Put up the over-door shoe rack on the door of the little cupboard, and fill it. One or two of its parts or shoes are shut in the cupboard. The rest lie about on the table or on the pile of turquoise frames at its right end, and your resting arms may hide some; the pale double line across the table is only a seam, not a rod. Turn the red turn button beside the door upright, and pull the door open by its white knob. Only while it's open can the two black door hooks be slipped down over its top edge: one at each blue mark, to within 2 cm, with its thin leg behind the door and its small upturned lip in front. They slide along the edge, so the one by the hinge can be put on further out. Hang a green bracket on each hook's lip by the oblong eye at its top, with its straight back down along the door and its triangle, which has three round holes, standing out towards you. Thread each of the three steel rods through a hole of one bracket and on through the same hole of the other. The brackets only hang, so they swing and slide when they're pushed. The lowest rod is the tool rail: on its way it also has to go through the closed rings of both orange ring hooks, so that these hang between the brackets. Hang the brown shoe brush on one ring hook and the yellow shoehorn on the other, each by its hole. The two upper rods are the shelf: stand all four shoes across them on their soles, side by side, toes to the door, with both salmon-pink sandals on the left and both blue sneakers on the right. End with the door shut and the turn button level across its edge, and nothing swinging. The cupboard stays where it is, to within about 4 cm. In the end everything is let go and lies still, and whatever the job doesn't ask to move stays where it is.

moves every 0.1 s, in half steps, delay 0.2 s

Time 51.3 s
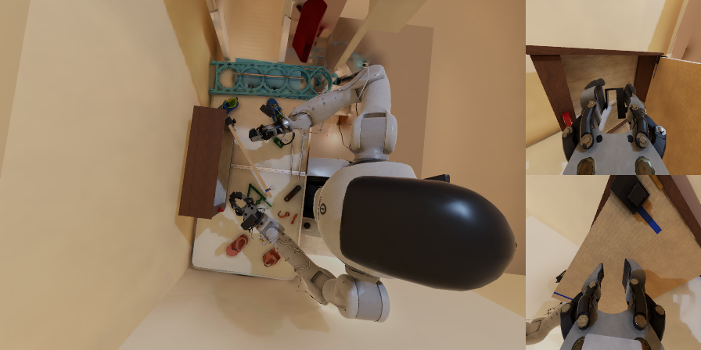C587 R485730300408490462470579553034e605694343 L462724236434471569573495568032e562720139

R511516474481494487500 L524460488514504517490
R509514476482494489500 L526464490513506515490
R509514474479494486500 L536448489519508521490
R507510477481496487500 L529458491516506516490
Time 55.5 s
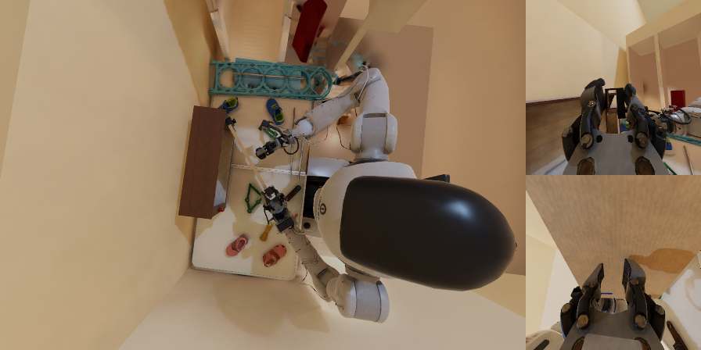C587 R491741283412501453502600500033e605697342 L501703242468430564586508551032e568721141

L496512499
L496512501
L496514501
L496520501
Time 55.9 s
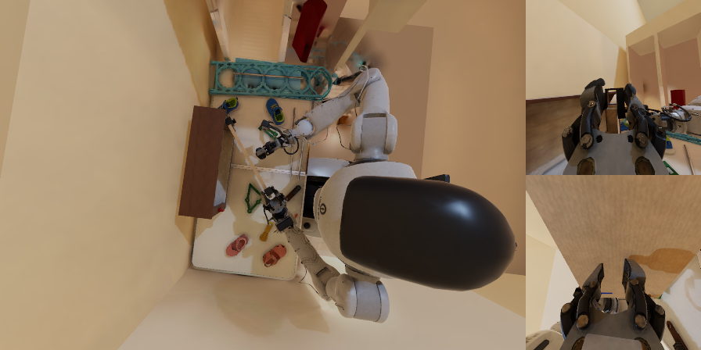C587 R491741283412501453502600500033e605697342 L501705242469430564586508551032e567722142

L497520503
L495524504
L500500500500500500490
hold
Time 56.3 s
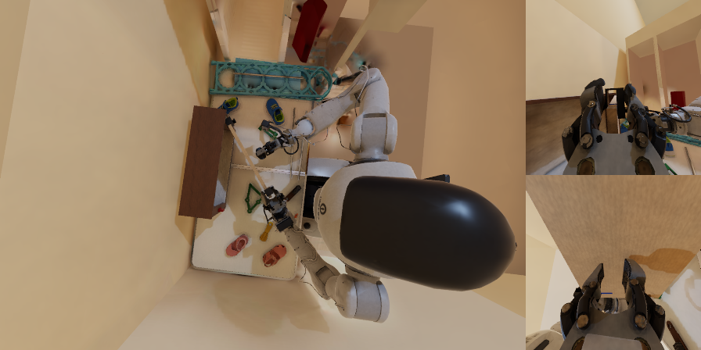C587 R491741283412501453502600500033e605697342 L501705242470428562586508551032e567722143

hold
hold
hold
L500502500500500500514
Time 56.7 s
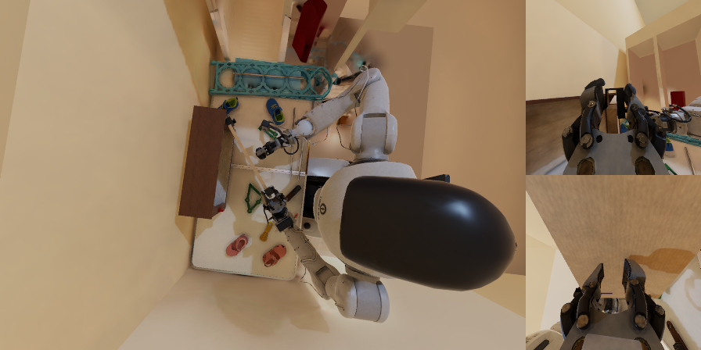C587 R491741283412501453502600500033e605697342 L501705242470428562586508551032e567722143

L500502500500500500507
hold
hold
hold
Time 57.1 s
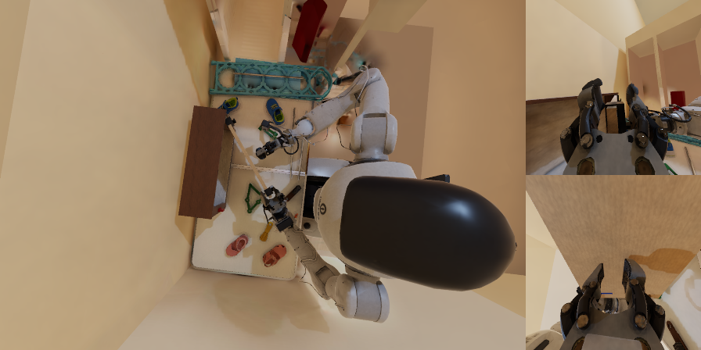C587 R491741283412501453502600500033e605697342 L501705242470428563586508551040e567722143

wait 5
L515498474500500500505
L528496449500500500505
L526502431499496498509
L521504428499494498506
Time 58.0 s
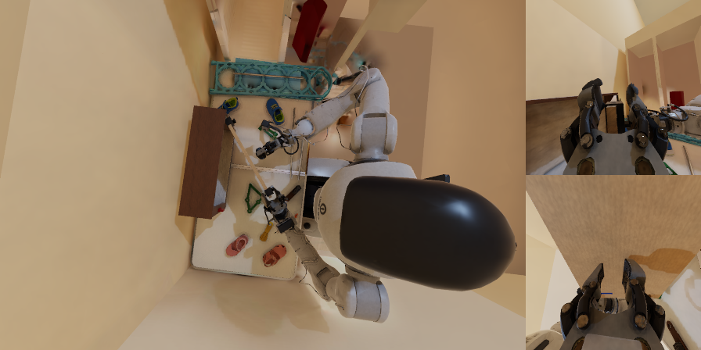C587 R491741283412501453502600500033e605697342 L503705239470428563586508550041e568721140

L511504457
L481518473497488497500
L456530472498480492500
L445542467495478491500
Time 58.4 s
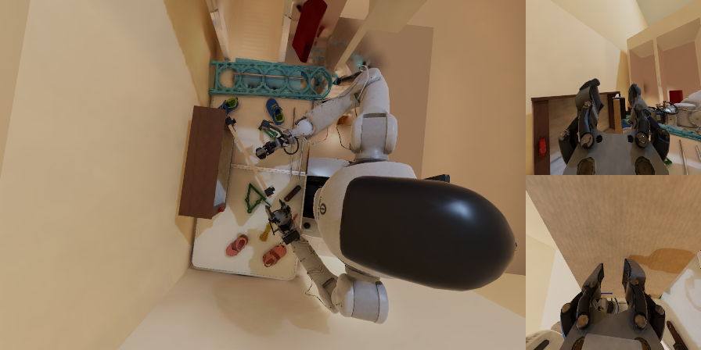C587 R491741283412501453502600500033e605697342 L506706228467429562584507553048e573718132

L464528478496484495500
R489500493 L462528479496484495500
R479500488 L452536475498480492500
R474498485 L442544470496478493500
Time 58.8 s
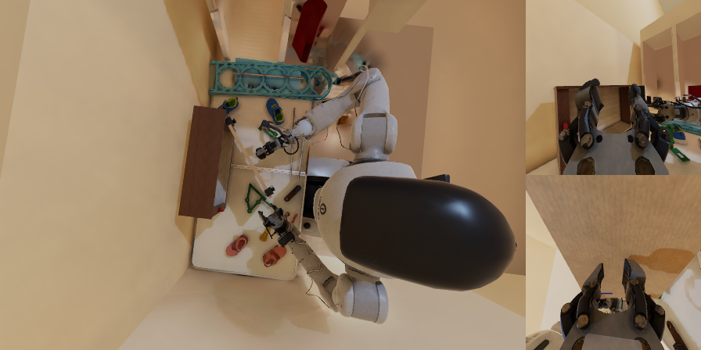C587 R491741283411501453502600500033e604698342 L497713222456432559577505564048e574718134

R482498489 L460528479496484495500
R485498492 L460526479496484493500e505506517
R485500492500502500500 L450534476495482491500e505508522
R482500491 L442544470494480489500
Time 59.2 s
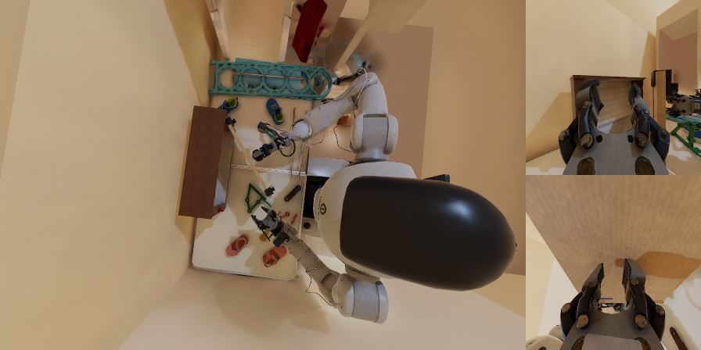C587 R487741281411501454502600499033e603701340 L488720217445436554568503573048e574720137

R487500493 L460530479496486493500
R486500494500504500500 L459526484493488490500
R482500491502508499500 L448536481491484484500
R480500490500508500500 L440540475489484485500
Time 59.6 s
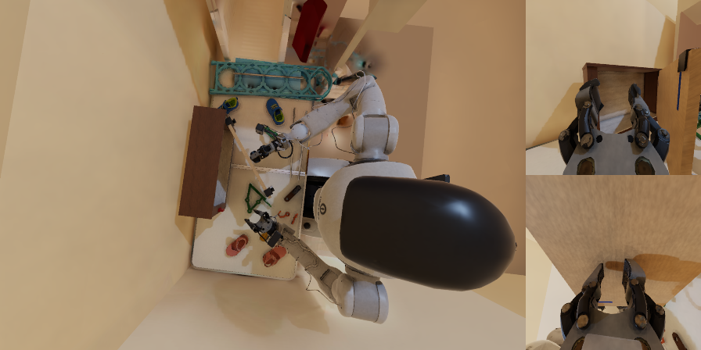C587 R484742279411501455502600499033e602704338 L479727213435442550560502580048e574721140

R472496484498512501500 L440540481487488479500
R462496485500516500500 L438540482483490474500
R471496488500512500500 L458522488488494483500
R469496489501512502500 L460518492488498481494
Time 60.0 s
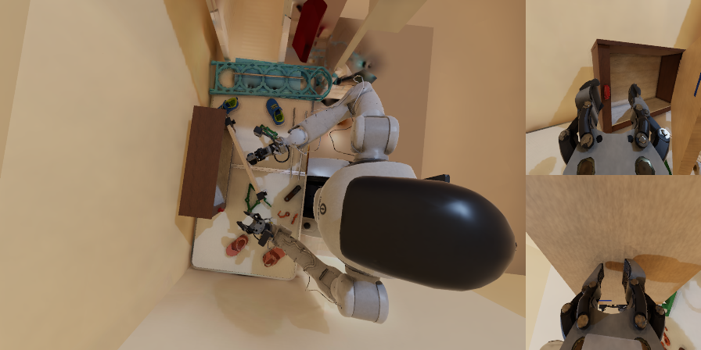C587 R479742277408502462503600499033e601709333 L467737209423458548552501585048e573721140

R460498487501516502500 L453528496485500471494
R454498487498518501500 L448526493482500470493
R455498489498518501500 L448526495482500470500
R470496493500512500500 L467510496491500484500
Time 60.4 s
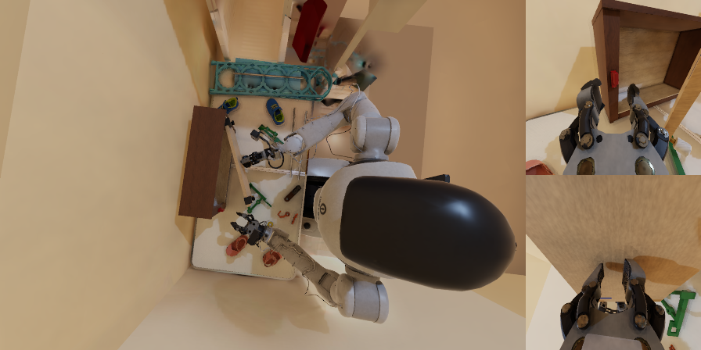C587 R472742274404502471502600499033e598715327 L459745208416480550551501586043e571720137

R471496494500512500500 L487494498
R465498496501514502500 L497496499
R470498497501510502500 L497496499
R475498500500508500500 L497496499
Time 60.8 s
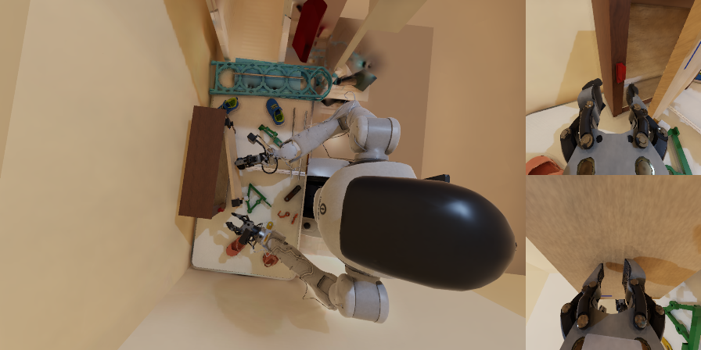C587 R465742272402502481502600499033e594720320 L453748207414491551551501586040e569719135

R475498502500510500500 L497496499
R477498501500510500500 L497496499
R482498502500508500500 L497496499
R488498502
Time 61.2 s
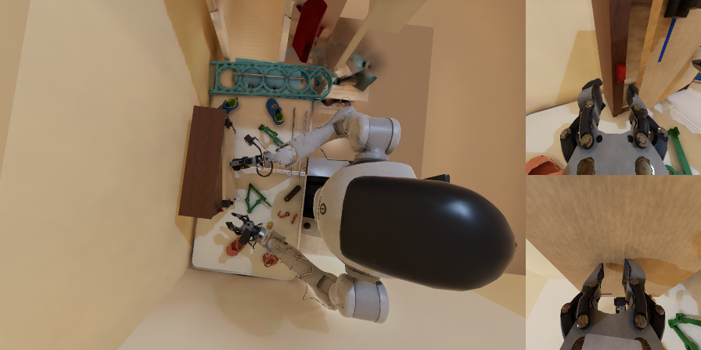C587 R460742272401502487502600499033e590723315 L453748207414491551551501586040e569719135

R490498501500504500500
R486500502500506500500
R484500503501506502500
R488498502
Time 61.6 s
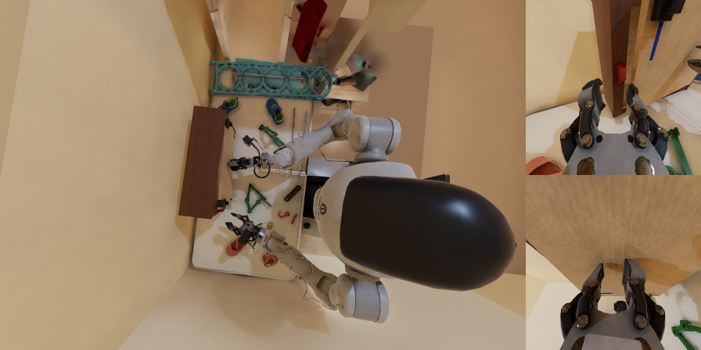C587 R458742272400502491502600498033e588725312 L453748207414491551551501586040e569719135

R494498502e500504487
Re503504489
hold
R501502504
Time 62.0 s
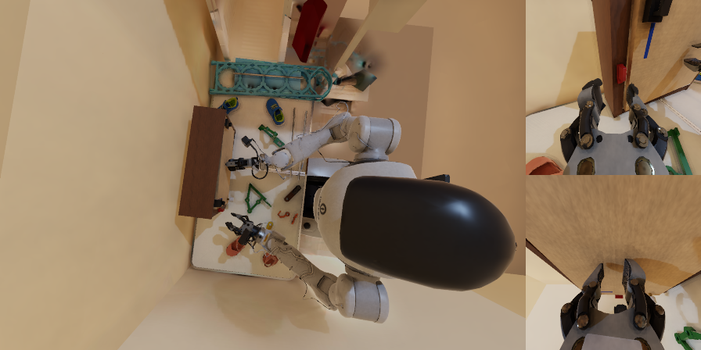C587 R456741272400501493501600498033e587726310 L453748207414491551551501586040e569719135

hold
hold
hold
hold
hold
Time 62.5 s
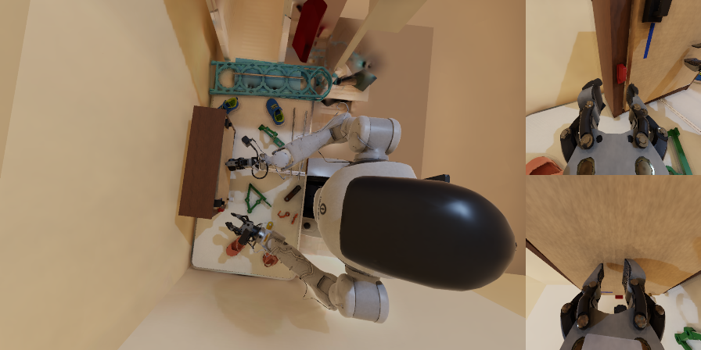C587 R456741272400501493501600498033e587726309 L453748207414491551551501586040e569719135

R496500501502502499500
R494500500
R492498501500502500500
R492498501
R492498501498504501500
R492498501
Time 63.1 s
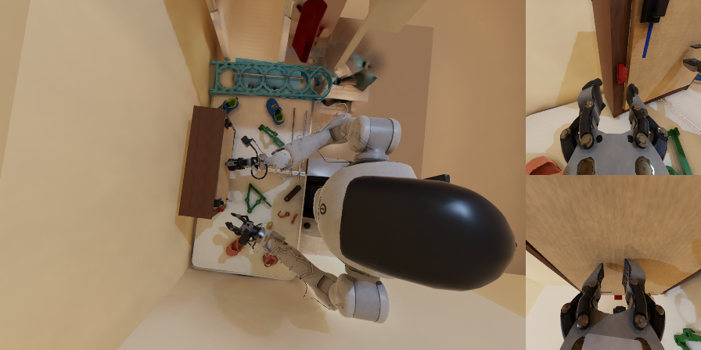C587 R455742272400502494502600499033e587726309 L453748207414491551551501586040e569719135

R492498501
R490498501
R490498501500502500500
R492498501
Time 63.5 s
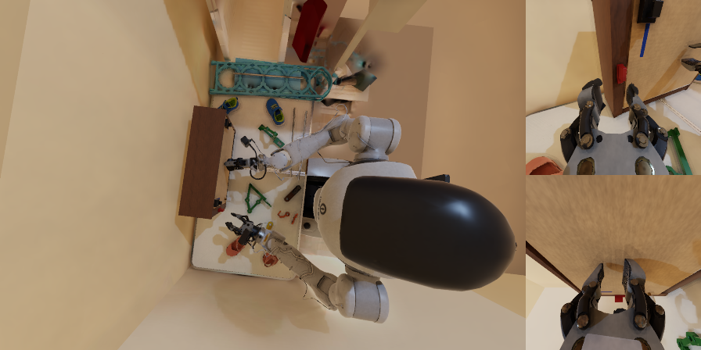C587 R454742272400502496502600498033e586726308 L453748207414491551551501586040e569719135

R500500500
hold
R502500499
hold
